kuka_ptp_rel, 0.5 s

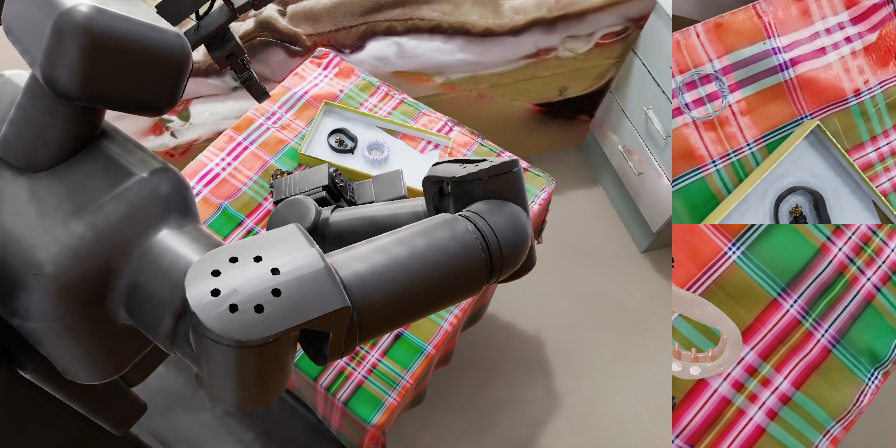R joints -83 -24 132 -130 -141 -79 -81, 329 -139 65, 29 -30 -91, -73 -68 -1, 43. L joints -61 59 -62 -103 106 65 36, 465 240 133, 34 -15 -93, -43 -90 0, 59. Camera -86 -389 990, 40 32 -86, 62 -79 0

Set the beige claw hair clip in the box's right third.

R: PTP_REL {A1 -1.47, A2 -1.66, A3 -4.16, A4 4.21, A5 -3.59, A6 10.52, A7 2.35}
R: GRIP(28.6)
L: GRIP(60.0)
